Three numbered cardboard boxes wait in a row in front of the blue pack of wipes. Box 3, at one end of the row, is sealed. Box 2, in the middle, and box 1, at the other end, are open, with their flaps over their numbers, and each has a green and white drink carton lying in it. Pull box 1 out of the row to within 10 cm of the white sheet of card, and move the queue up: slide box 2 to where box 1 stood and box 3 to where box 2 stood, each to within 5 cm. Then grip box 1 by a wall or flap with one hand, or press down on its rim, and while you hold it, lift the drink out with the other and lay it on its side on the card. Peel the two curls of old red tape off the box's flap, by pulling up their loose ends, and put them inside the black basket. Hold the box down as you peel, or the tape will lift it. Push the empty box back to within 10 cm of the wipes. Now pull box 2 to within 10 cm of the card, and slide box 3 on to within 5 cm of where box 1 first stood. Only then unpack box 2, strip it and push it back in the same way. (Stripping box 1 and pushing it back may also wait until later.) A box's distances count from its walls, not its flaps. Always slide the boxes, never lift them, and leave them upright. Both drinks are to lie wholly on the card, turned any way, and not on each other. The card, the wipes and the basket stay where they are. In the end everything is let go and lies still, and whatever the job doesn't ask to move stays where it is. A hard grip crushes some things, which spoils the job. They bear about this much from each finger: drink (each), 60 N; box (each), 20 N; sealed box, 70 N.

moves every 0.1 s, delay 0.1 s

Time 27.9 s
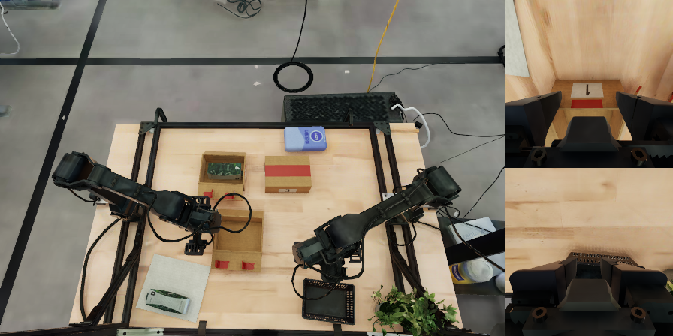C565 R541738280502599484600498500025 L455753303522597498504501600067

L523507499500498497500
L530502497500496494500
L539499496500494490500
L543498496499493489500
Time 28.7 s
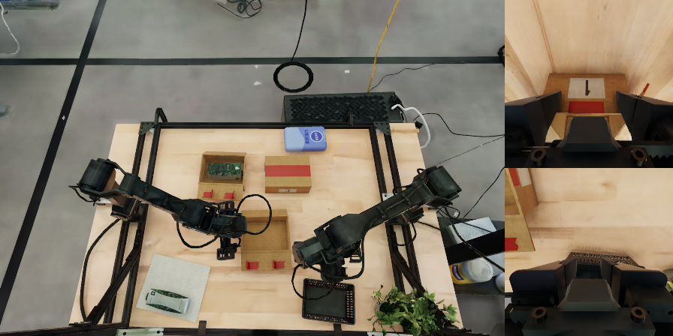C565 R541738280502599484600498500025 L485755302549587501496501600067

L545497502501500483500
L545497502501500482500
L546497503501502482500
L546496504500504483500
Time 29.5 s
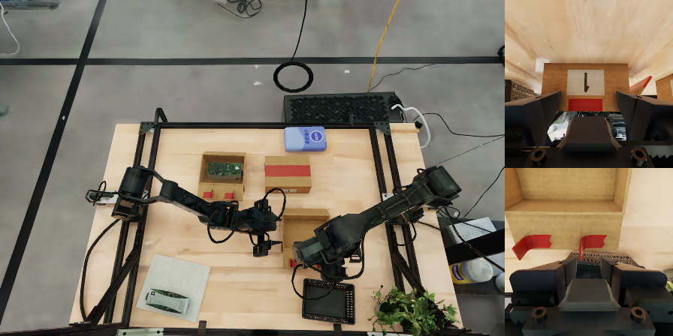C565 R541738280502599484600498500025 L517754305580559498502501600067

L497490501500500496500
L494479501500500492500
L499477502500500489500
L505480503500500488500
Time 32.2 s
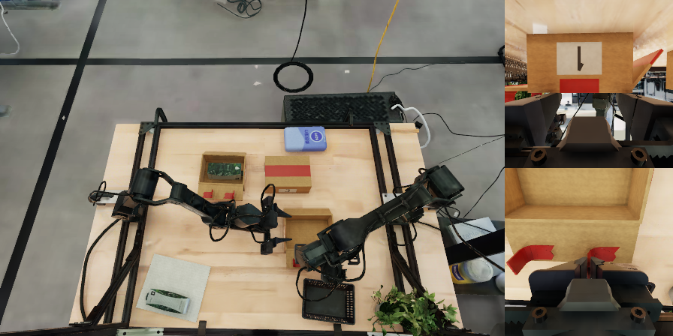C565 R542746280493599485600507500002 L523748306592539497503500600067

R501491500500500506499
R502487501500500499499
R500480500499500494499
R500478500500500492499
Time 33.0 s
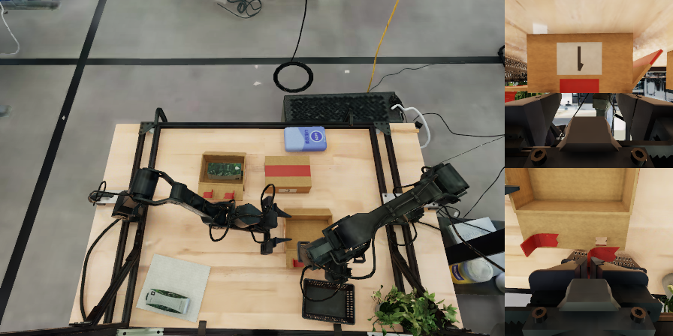C565 R542737280495599485600505500002 L522748306592539497503500600067

hold
R497502490500515498499
R494503480501530497499 L500502500
R493503475501539496499
R492503475501539496499
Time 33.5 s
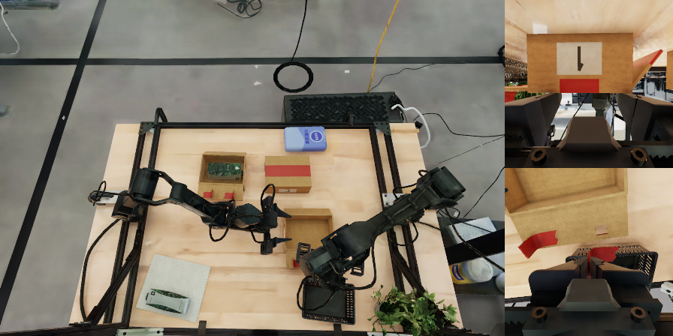C565 R541738275495599488597502474002 L522748306592538497503500600067

R492504477501539496499
R493505478501539496499
R494507481501538496499
R495509483501537496499
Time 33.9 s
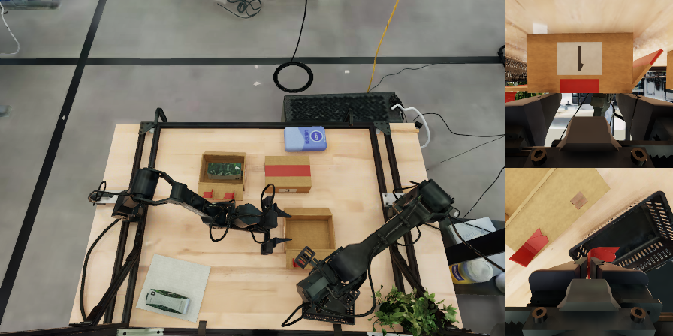C565 R540740265495600494565498424002 L523748306592538497503500600067

R496516484501537496499
R497521486501538496499
R499527490501539496499
R500530493501539496499
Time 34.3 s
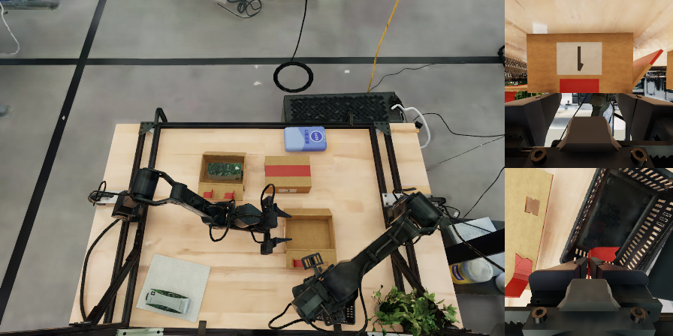C565 R539748259499600498519499402002 L523748306592538497503500600067

R500529497501527497499
R500525498500514499499
R499514499500504500499
R500505500
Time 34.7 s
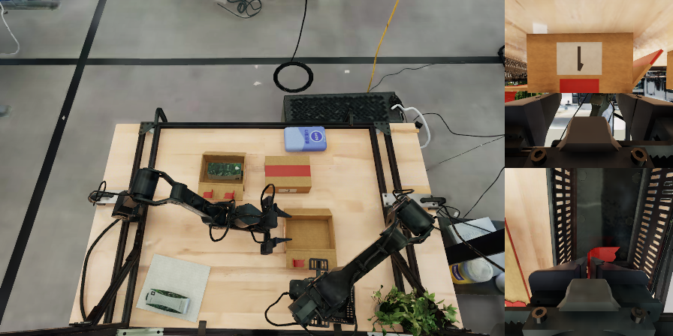C565 R539758258500600500492500400002 L523748306592538497503500600067

hold
hold
hold
hold
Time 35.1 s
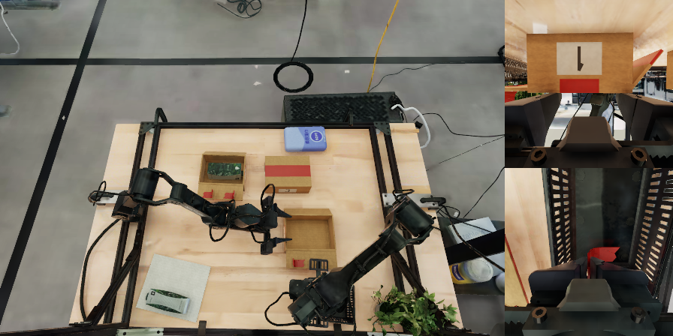C565 R540758258501600500492500400002 L523748306592538497503500600067

R500500500500500500523
R500500500500500500523
R500500500500500500517
hold
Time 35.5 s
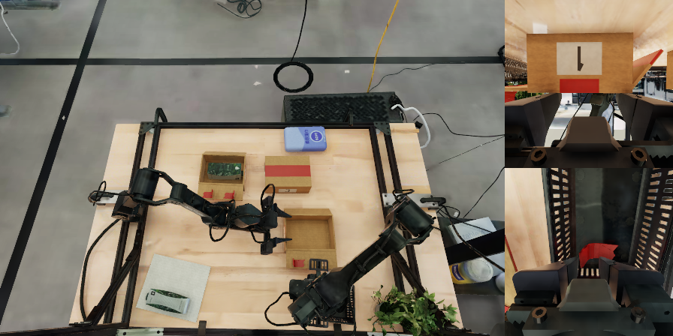C565 R540758258501600500492500400023 L523748306592538497503500600067

hold
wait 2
R501486500501488499500
R501472501501476498500
R499463503501467498500
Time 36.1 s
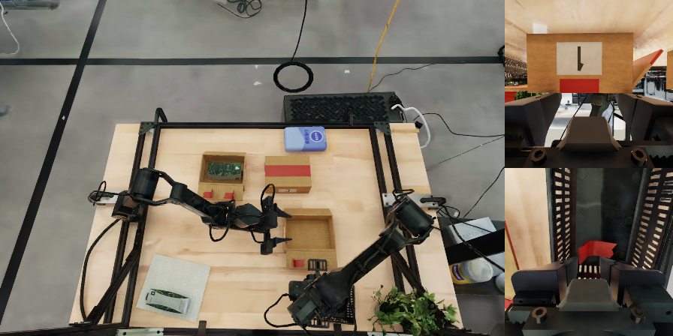C565 R540755258501600501502501400023 L523748306592538497503500600067

R498463506502464498500
R493470510502463499500
R491478514502463498500
R487486518503463498500
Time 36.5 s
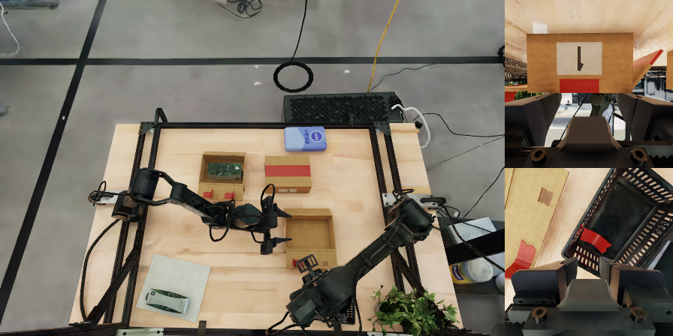C565 R537741262504600503555501416023 L523748306592538497503500600067

R486491520503462498500
R484494522502462498500
R482495524502463498500
R482495525503463498500
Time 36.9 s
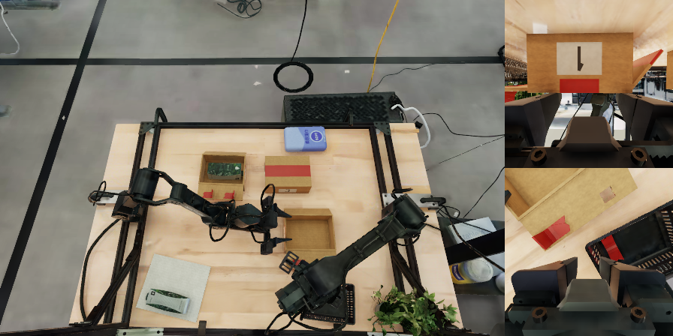C565 R530738270505600508589499455023 L523748306592538497503500600067

R482495525503462498500
R483500522502470499500
R485505520501477499500
R491505511501489499500
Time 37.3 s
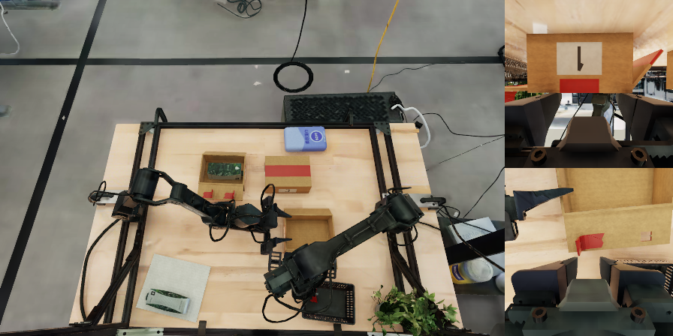C565 R522737279503599511600498496023 L523748306592538497503500600067

R497502503501496500500
R500500499
hold
hold
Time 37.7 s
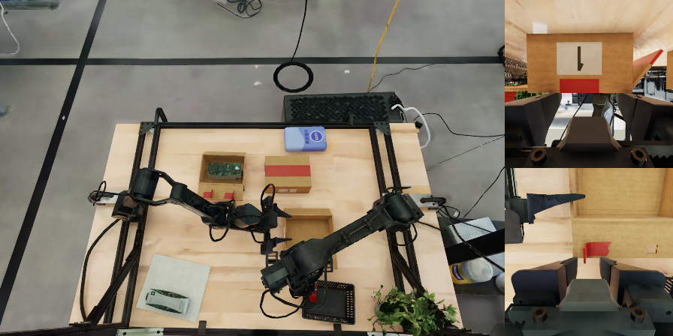C565 R522738280503599512600497500023 L523748306592538497503500600067

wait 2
R499508502
R498517505500498500500
R499523504
R500522501
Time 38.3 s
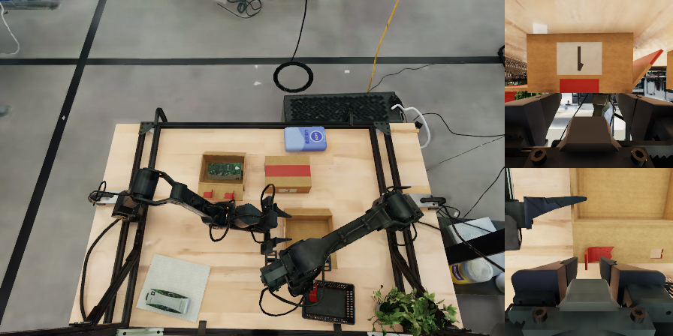C565 R521743281503599512600497502023 L523748306592538497503500600067

R500513500500500500477
R500504500500500500477
R500500500500500500488
hold
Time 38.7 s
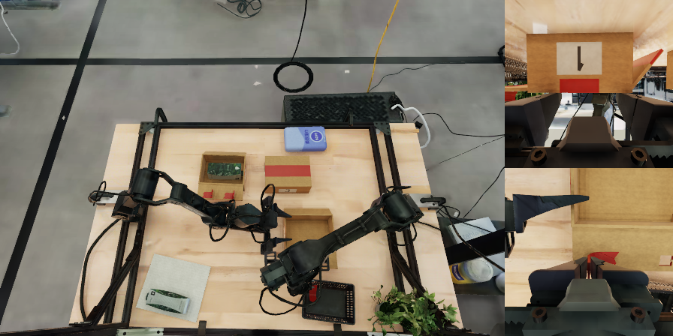C565 R521746281502599512600498502002 L523748306592538497503500600067

hold
hold
R501499500500500504499
R501496500500500509499
R501495500500500511499
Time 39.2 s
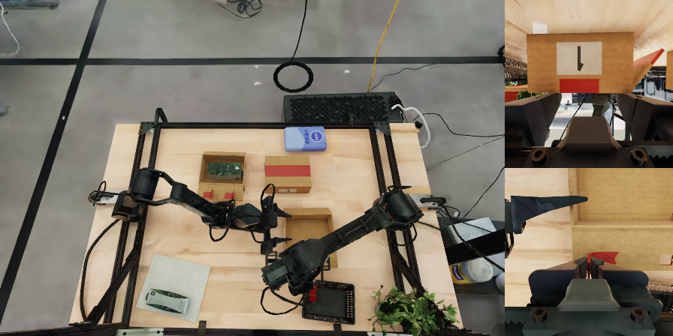C565 R522746281497599512600503502002 L523748306592538497503500600067

R501495500500500511499
R501491500500501506499
R501487500500500500499
R501482500500500495499
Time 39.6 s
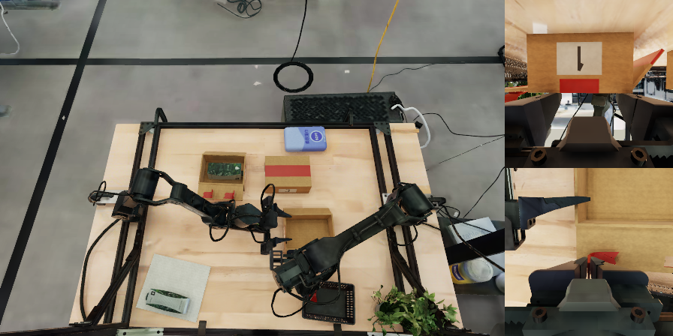C565 R522742281488598512599512502002 L523748306592538497503500600067

R501479500499500492499
R501487500500500494499
R500496500
hold
